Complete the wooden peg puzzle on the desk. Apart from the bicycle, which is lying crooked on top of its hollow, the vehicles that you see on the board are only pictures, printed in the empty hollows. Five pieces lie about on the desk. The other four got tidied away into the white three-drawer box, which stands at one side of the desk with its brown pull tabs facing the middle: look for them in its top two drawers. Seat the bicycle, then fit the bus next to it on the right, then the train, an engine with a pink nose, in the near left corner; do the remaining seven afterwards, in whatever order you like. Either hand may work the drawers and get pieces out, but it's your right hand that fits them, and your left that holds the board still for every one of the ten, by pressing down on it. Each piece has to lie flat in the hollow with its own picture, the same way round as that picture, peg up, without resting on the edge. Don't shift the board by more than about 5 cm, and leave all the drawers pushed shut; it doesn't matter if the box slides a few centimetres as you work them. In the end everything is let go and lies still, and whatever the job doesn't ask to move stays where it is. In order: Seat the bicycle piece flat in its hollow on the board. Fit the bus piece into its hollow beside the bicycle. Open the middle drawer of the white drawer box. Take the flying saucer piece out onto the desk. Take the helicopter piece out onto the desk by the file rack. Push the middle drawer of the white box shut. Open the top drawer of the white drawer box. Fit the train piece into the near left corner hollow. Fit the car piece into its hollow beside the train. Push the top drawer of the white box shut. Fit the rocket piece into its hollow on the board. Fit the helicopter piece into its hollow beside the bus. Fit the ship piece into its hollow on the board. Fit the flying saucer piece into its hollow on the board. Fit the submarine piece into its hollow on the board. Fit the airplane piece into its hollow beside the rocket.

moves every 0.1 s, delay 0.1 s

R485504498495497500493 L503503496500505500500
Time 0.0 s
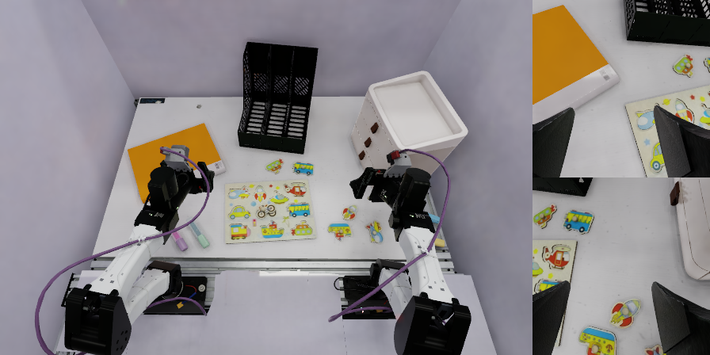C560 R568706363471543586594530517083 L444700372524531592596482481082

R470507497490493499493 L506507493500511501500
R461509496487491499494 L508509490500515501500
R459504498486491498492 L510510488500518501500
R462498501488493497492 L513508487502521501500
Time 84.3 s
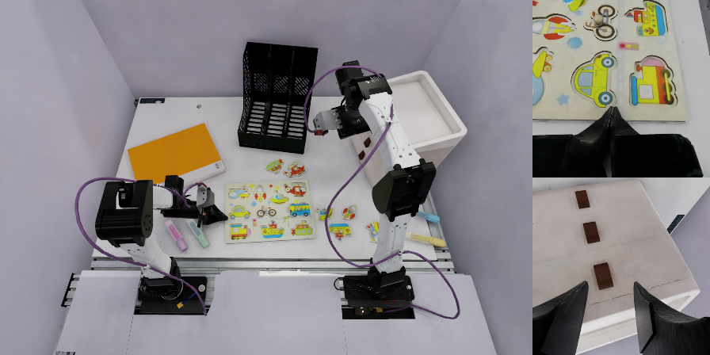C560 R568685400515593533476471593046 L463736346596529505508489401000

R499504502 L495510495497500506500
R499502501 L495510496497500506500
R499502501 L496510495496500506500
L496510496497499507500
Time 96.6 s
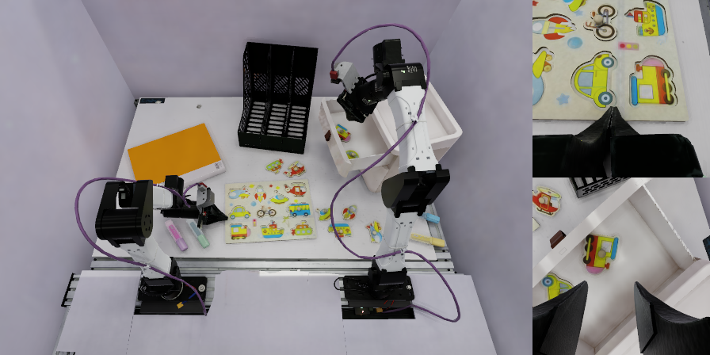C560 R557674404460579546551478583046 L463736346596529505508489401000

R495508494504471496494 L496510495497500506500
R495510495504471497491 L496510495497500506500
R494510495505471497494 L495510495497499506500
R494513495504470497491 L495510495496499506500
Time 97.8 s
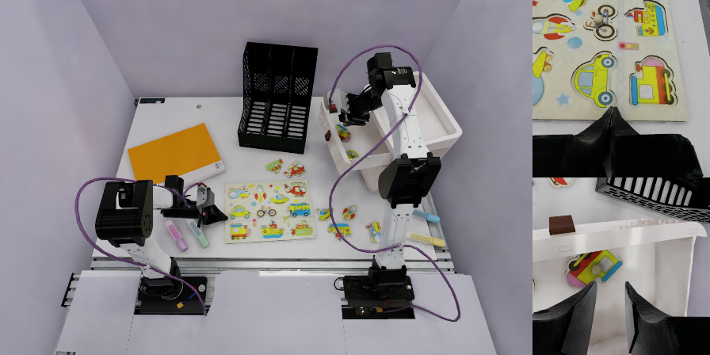C560 R555689406447582523491468594028 L463736346596529505508489401000

R499505494498499502500 L496510495497500506500
R500504494498499502500 L496510495496500506500
R500504493498499502500 L495510495496499506500
R499502493498499502500 L495511496497499507500
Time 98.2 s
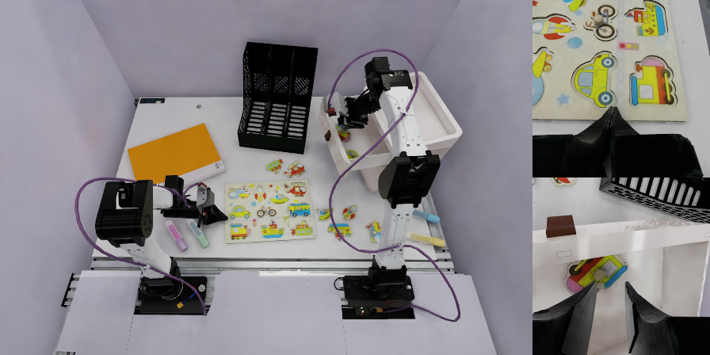C560 R555693406447582521490470595028 L463736346596529505508489401000

R500500492498499502500 L495511495496499507500
R500496492499499503500 L496510495497500506500
R500496492498500503500 L496510495497500506500
R499495491498500503500 L496510496497500506500
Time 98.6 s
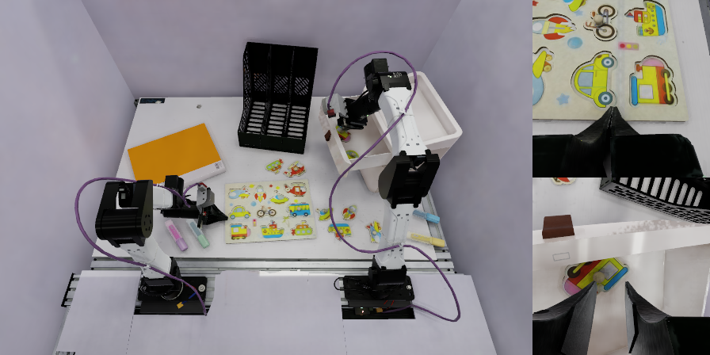C560 R555694407447582521490470595028 L463736346596529505508489401000

R499494491498500503500 L495510495496499506500
R499494491 L495510495496499506500
R500495491 L495510496496499506500
R500495492 L496510495497500506500
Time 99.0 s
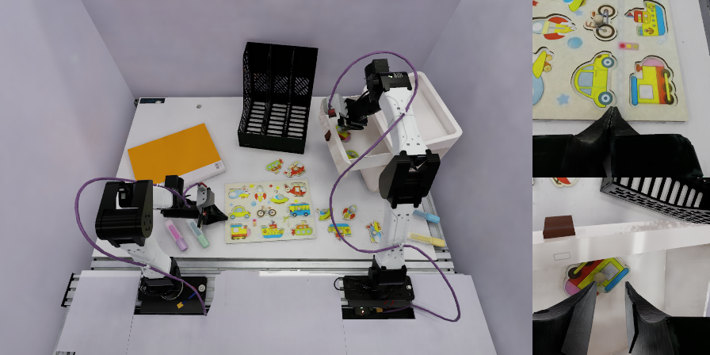C560 R555694406446581520490470595028 L463736346596529505508489401000

R500495494 L496511495497500506500
R499496497 L496511495496500507500
R499499499 L495511495496499507500
L495510496496499506500
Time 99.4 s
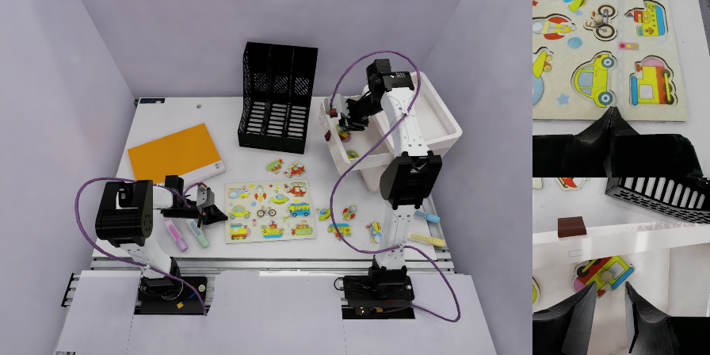C560 R555693404445581519491471595028 L463736346596529505508489401000

L495510496497499506500
L496510496497500506500
L496510495497500506500
L496510495497500506500
L495510496496499506500
L495510495496499506500
L495511496497499507500
L496511495497500507500
L496511495497500506500
L495510496497499506500
L495510496496499506500
L495510495496499506500
L496510495497500506500
R501504502 L496510495497500506500
R501509502 L496510495497500506500
R500513501 L495510495496499506500
R500517499 L495511495496499507500
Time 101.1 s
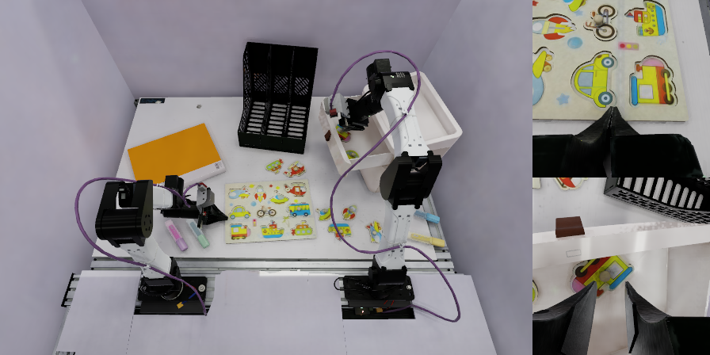C560 R555694405445581519491471595028 L463736346596529505508489401000

R500514498 L496511495496500507500
R501509499 L496510495497500506500
R501504499 L495510496497499506500
R501502498 L495510496497499506500
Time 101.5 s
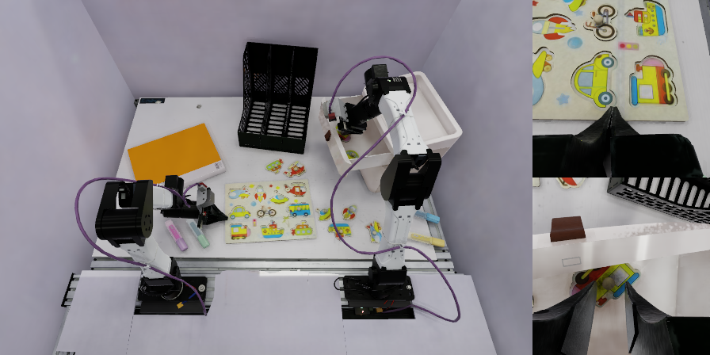C560 R555698405445581519491472595028 L463736346596529505508489401000

R501502498 L495510495496499506500
R500502497 L496510495497500506500
R500502496 L496510495497500506500
R501502496 L496511495496500506500
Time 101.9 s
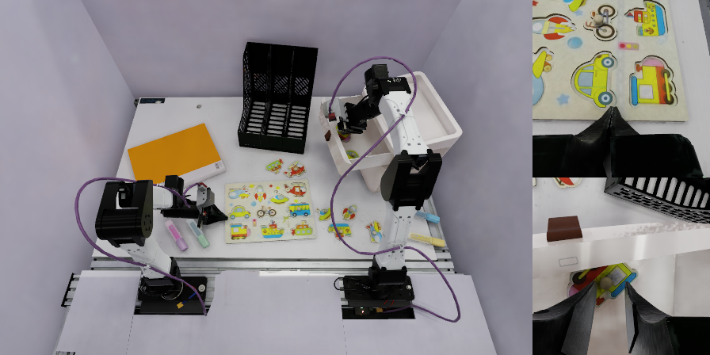C560 R555698405445581520491471595028 L463736346596529505508489401000

R501502496 L495511495496499507500
R501502497 L495511495496499507500
R500502498 L495510496497499506500
R501502500500500499493 L496510495497500506500
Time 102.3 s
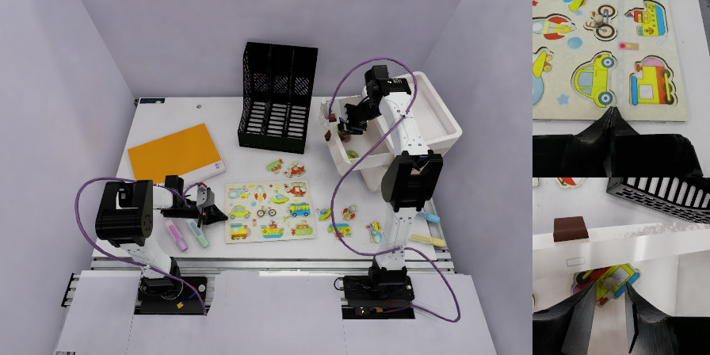C560 R555698405445581520491471595028 L463736346596529505508489401000

R501502500500500499493 L496510495497500506500
R501501500500500499495 L496510495497500506500
L495510495496499506500
L495510495496499506500
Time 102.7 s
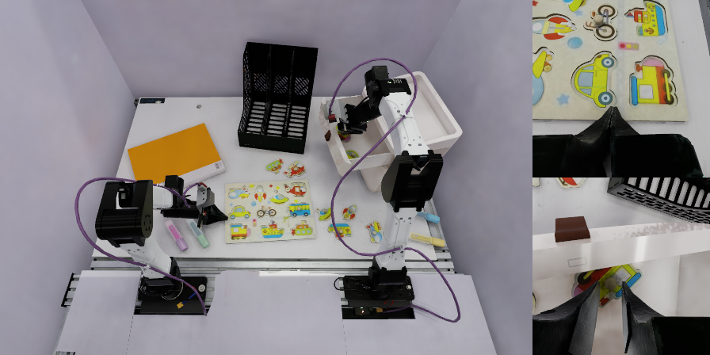C560 R555698404445581519491471595021 L463736346596529505508489401000

L496511495496500506500
R501501501500500500478 L496511495497500506500
R501500501500500500478 L496511495496500507500
R500500500500500500487 L495511495496499507500
R499500500500500500489 L495510496497499506500
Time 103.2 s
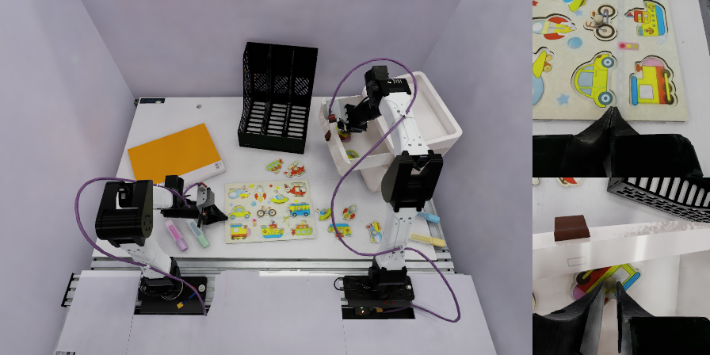C560 R555698404445581519490471595012 L463736346596529505508489401000

R499500500500500500489 L495510496497499506500
R500500500500500500489 L496510496497500506500
R502495501 L496510495497500506500
R504490501 L496510495497500506500
R505484501 L495511496496499506500
R506481501 L495511495496499506500
R506474500500507501490 L495511495496499507500
R506471499500514502490 L496511495497500507500
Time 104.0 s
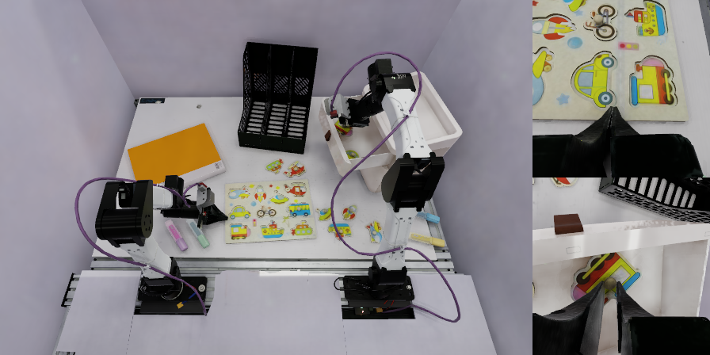C560 R555691405445580524490466593012 L463736346596529505508489401000

R505465499500520503490 L496511495497500506500
R504451499503524503490 L495510496497499506500
R492445491506516503490 L495510496496499506500
R481449481505507503490 L496510495496500506500
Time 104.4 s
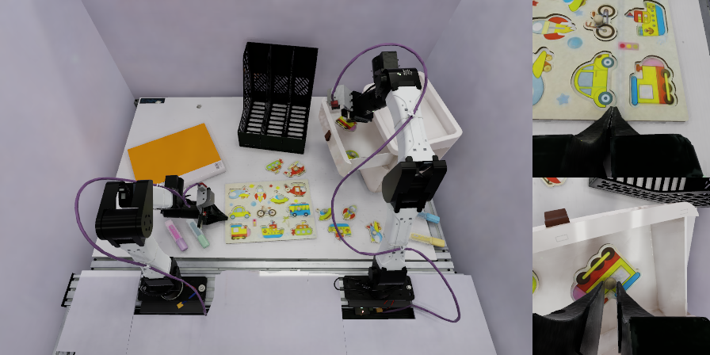C560 R558683406449580532504465594012 L463736346596529505508489401000

R470460472502498503490 L496510495497500506500
R473475478499497502490 L496510495497500506500
R473485476498495502490 L495511496496499506500
R472490472497494501490 L495511495496499507500
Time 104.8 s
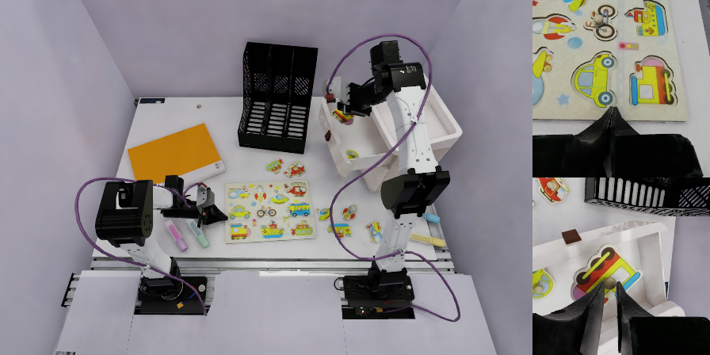C560 R551671400448578536503460592012 L463736346596529505508489401000

R466490467497491501490 L495511495497500507500
R471491471497493501490 L496510495497500506500
R471498471497492501490 L496510495497500506500
R472506471496492500490 L496510495496499506500
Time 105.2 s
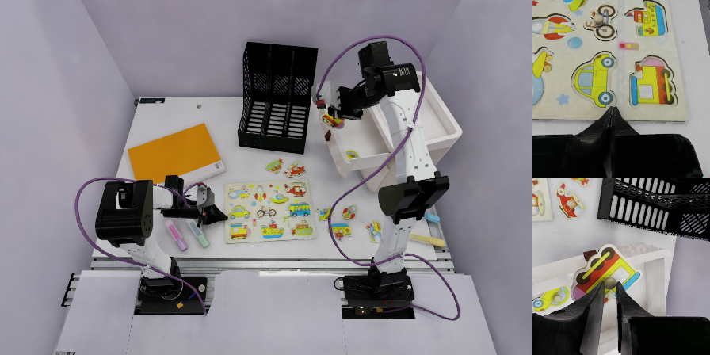C560 R542668393445577531495460591012 L463736346596529505508489401000

R466509469496490500490 L495510495496499506500
R470503479499491501490 L495510496497499506500
R471506482501492501490 L495510496497500506500
R473512483501492501490 L496511495497500506500
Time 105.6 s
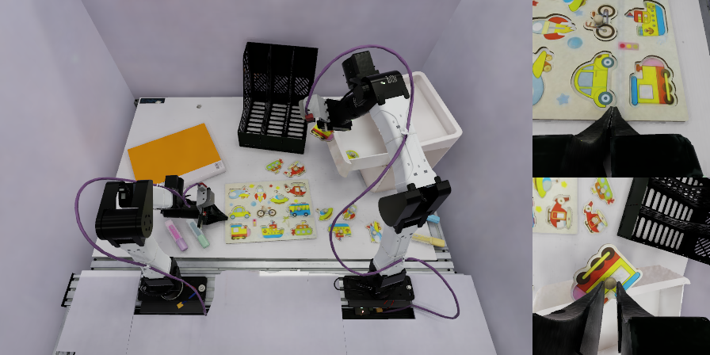C560 R533670383443579522486464592012 L463736346596529505508489401000

R467519479501490501490 L496510495496500506500
R471511486502492502490 L496511495497500507500
R472512488503492502490 L495511495496499507500
R473515490503493502490 L495511495496499506500
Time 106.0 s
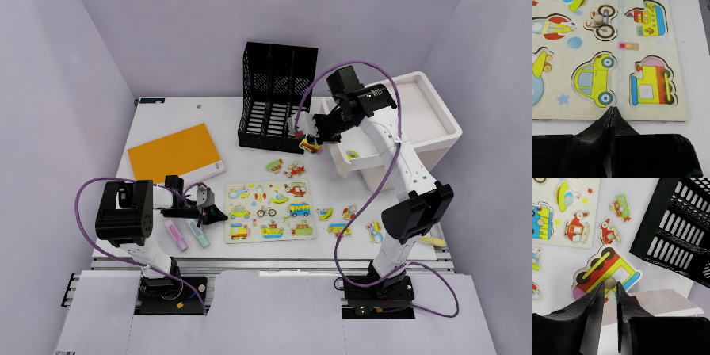C560 R526676376442580515477467592012 L463736346596529505508489401000

R469524484502491501490 L495510496497499506500
R473517488502493501490 L496510495497500506500
R473517489502493502490 L496510495497500506500
R473517490502494502490 L496510495497500506500
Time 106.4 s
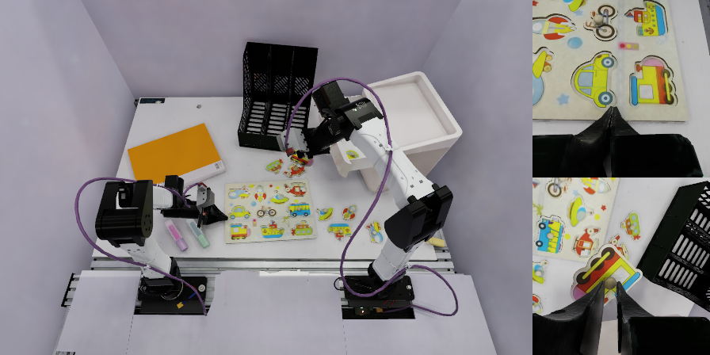C560 R519683370441580509468467589012 L463736346596529505508489401000

R469523484501492502490 L495510495496499506500
R473517487501493502490 L495510495496499506500
R473517488501494502490 L496511495496500506500
R472517488501494502490 L496511495496500506500
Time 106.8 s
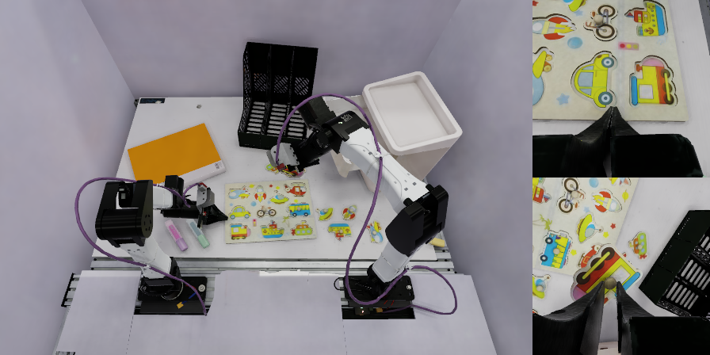C560 R512690365441581504460467586012 L463736346596529505508489401000

R468523482501492501490 L496511495496500507500
R473518485500494501490 L495511495496499507500
R473518486500495501490 L495510496496499506500
R472518487500495502490 L495510496497499506500
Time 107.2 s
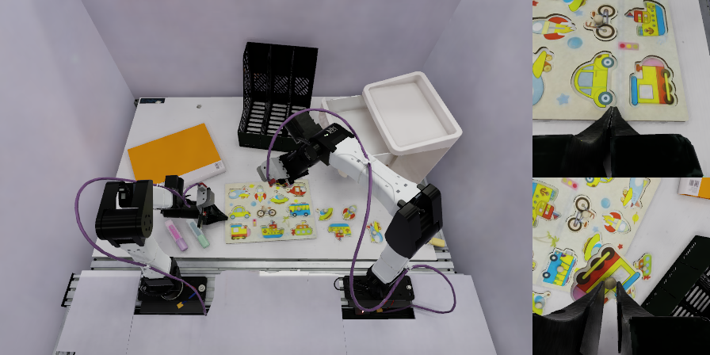C560 R505696359441581499453467582012 L463736346596529505508489401000

R467525481499493501490 L496510496497500506500
R473521484499494501490 L496510495497500506500
R472523485499494500490 L496510495497500506500
R471527486498494500490 L495510496496499506500
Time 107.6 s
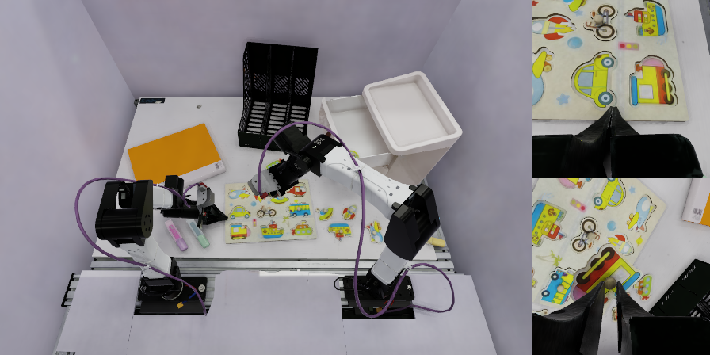C560 R497700353441580494446466577012 L463736346596529505508489401000

R467533481497492499490 L495511495496499506500
R472532483496494498490 L495511495496499507500
R473533483496494498490 L496510495497500507500
R472532483497494498490 L496510495497500506500
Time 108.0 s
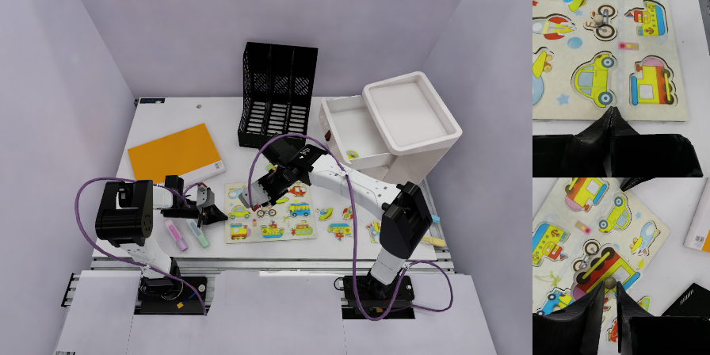C560 R490706347442580489439466572012 L463736346596529505508489401000

R467535479497492498490 L495510496497499506500
R473532482496494498490 L495510496496499506500
R474534482496494498490 L496510495496499506500
R473534482497494498490 L496510495497500506500
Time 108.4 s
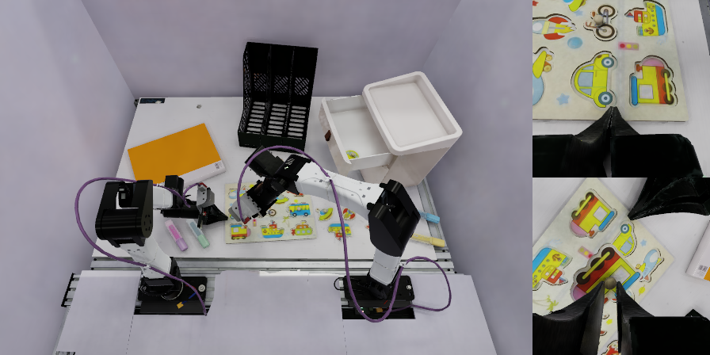C560 R482712342443581484433467566012 L463736346596529505508489401000

R469536479497493498490 L496510495497500506500
R473533480496493498490 L495510496497499506500
R479532486497496498490 L495510495496499506500
R484527493498498499490 L495511495496499507500
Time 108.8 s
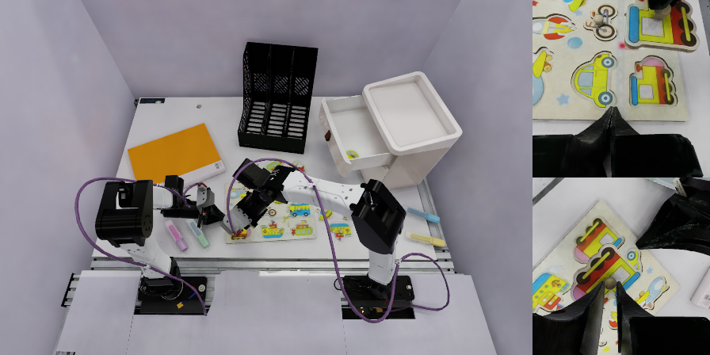C560 R476720336446582478427469561012 L463736346596529505508489401000

R485527494498498500490 L496511495497500507500
R487528492497498499490 L496510495497500506500
R490529492497498498490 L496510496497500506500
R492527492497498498490 L495510496496499506500
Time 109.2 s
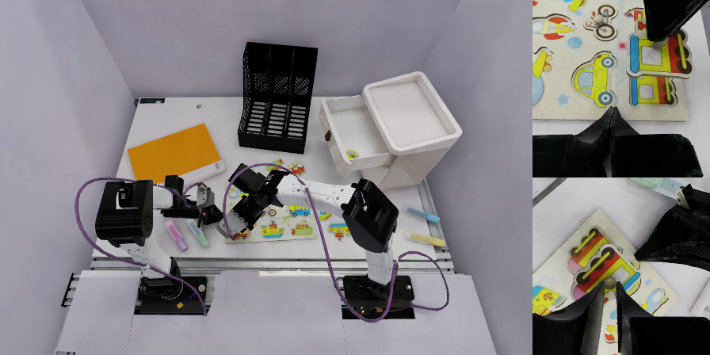C560 R473723335446581478427468560012 L463736346596529505508489401000

R493524492497498498490 L495510496496499506500
R494521492497499498490 L495510496496499506500
R496521493497499498490 L496510495497500506500
R497523494497499498490 L496510495497500506500
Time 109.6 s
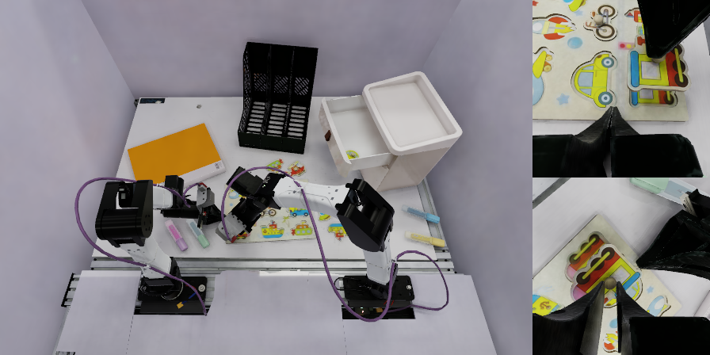C560 R471727334446581477426468559012 L463736346596529505508489401000

R498525494497499498490 L496511495496500506500
R498523494497499498490 L495511495496499507500
R498520494497500498490 L495511495496499507500
R497517495497500498490 L495510495496499506500
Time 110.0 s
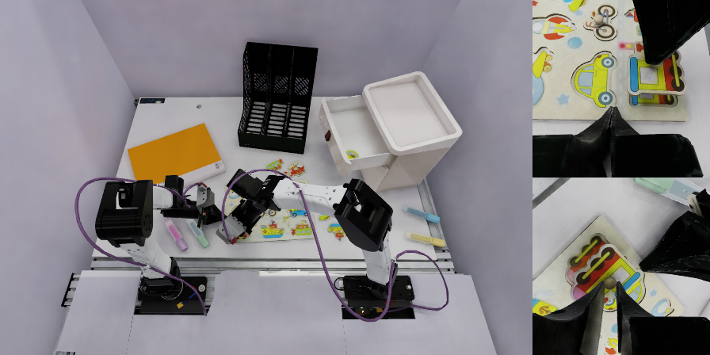C560 R471729334446581477426468559012 L463736346596529505508489401000

R497515495497500498490 L496510496497500506500
R498516494497499498490 L496510495497500506500
R498516494497499498490 L496510495497500506500
R498514495497499498490 L495510495496499506500
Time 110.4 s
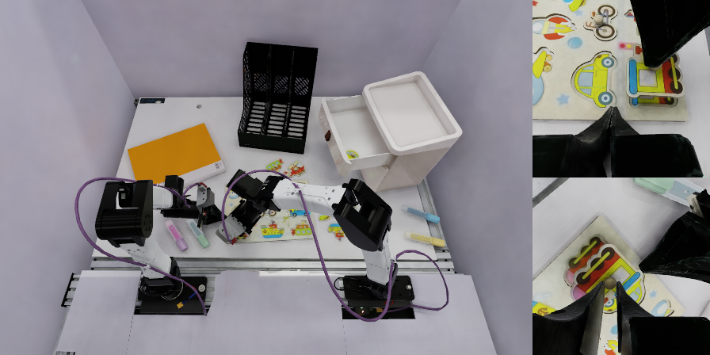C560 R471729334446581477426467559012 L463736346596529505508489401000

R499508495497500499490 L495510496496499506500
R499502497 L496511495496499506500
R499498498 L496510495496500506500
R499498498 L496511495497500507500
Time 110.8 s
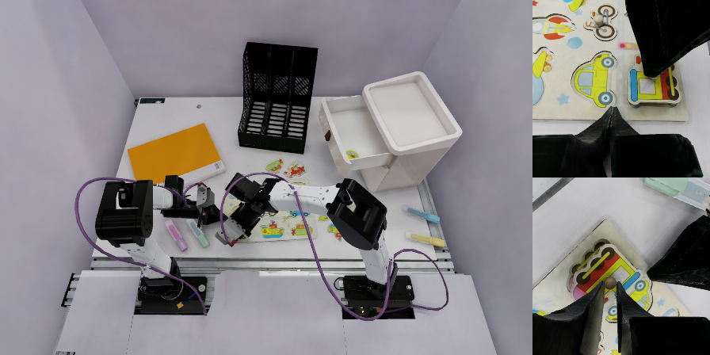C560 R471733333448582475425470559012 L463736346596529505508489401000

R500498498 L495511496497500507500
L495510496496499506500
L495510496496499506500
L496510495496499506500
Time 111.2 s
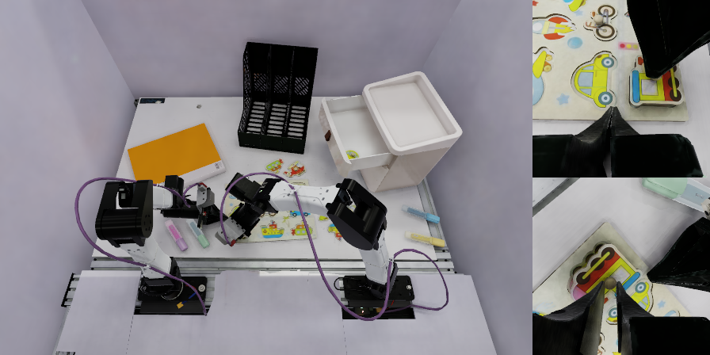C560 R470733333448581474425471559012 L463736346596529505508489401000

L496510495497500506500
L496510496497500506500
L495510496497499506500
L495510496496499506500
L495511495496499506500
L496511495497500507500
L496511495497500507500
L496510495497500506500
L495510496497499506500
L495510496496499506500
R501501500 L495510495496499506500
R501504499 L496510495497500506500
R501505499 L496510495497500506500
R499504501 L496510495497500506500
R497502502 L495511495496499506500
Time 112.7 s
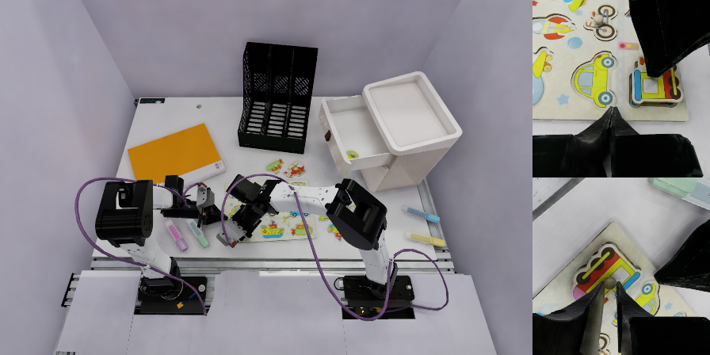C560 R472735332449582474425472560012 L463736346596529505508489401000

R497502502 L495511495496499507500
R497502501 L496511495496500507500
R498502501 L496511495497500506500
R498501501 L495510496497499506500
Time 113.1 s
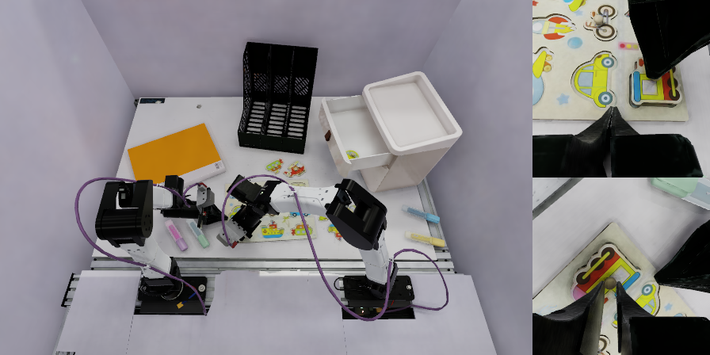C560 R471735332448581474425471560012 L463736346596529505508489401000

R498501501 L495510496496499506500
R498501501 L496510495496499506500
R499501501 L496510495497500506500
R499502501 L496510495497500506500
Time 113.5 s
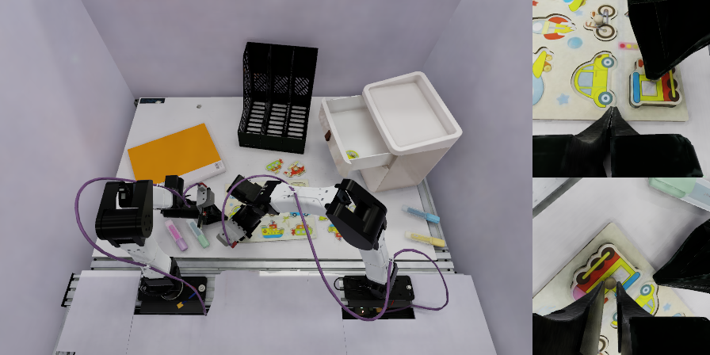C560 R471735332448581474425471559012 L463736346596529505508489401000

R500502500 L495510496497500506500
R500502500 L495510496497499507500
R500502500 L495510495497499506500
R501502500 L496511495496500506500
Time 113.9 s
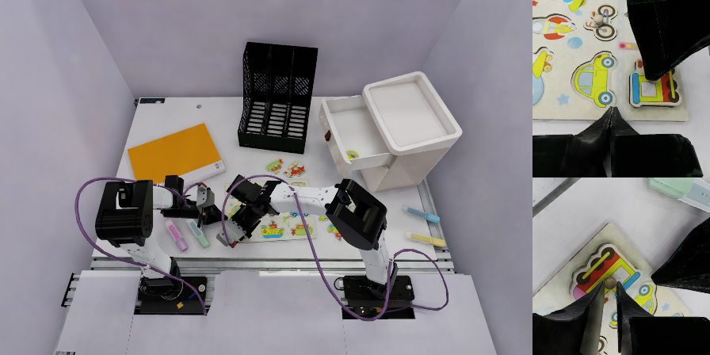C560 R471735333447581474425470559012 L463736346596529505508489401000

R501502500 L496510495497500506500
R501502500 L496510495497500506500
R501502500 L495510495496499506500
R501502500 L495511496496499506500
R501502500 L496511495496500507500
R501502500 L496511495496500507500
L496510495497500506500
L495510496496499506500
L495510496496499506500
R501506500499499498490 L495510496496499506500
R502510499498499497490 L496510495497499506500
R502512499498499497490 L496510495497500506500
R502511499498500497490 L496510495497500506500
R502511499498500497490 L495510496497500506500
R502511499498500497490 L495511496496499507500
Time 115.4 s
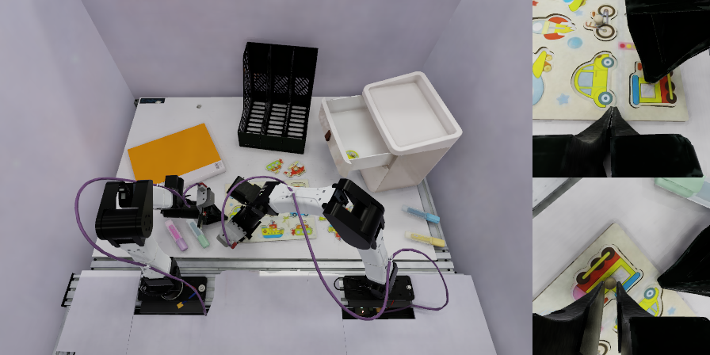C560 R471737332448581473425472560012 L463736346596529505508489401000

R502511499498500497490 L496510496497499506500
R503512499498500497490 L496510496497500506500
R503510499498500497490 L495510496497499506500
R503508499499500497490 L495510496497499506500
R503508499499500497490 L495510496497499506500
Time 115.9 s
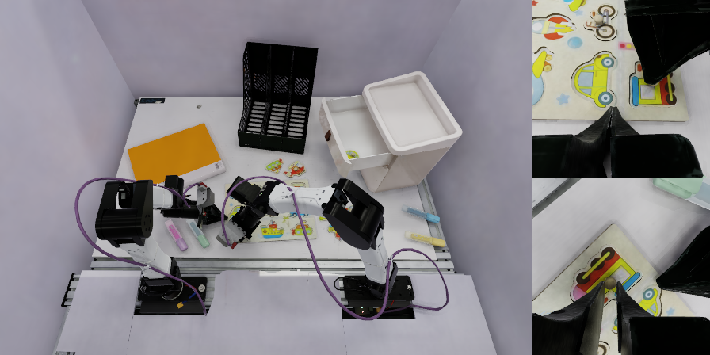C560 R471737332448581473425471559012 L463736346596529505508489401000

R503508500499500497490 L496510495497500506500
R503508499499500497490 L496510495497500506500
R503507499499500497490 L496510496497500506500
R503508499499500497490 L495510496497499506500
R503508499499500497490 L495510496497499506500
R503507499499500497490 L495510496497499506500
R503507500499500497490 L496510495497500506500
R503507500499500497524 L496510495497500506500
R503507500499500497524 L496510496497500506500
R503507499499500497522 L495510496497499506500
R508509497498500495500 L495510496497499506500
R510509496497500495500 L495510496497499506500
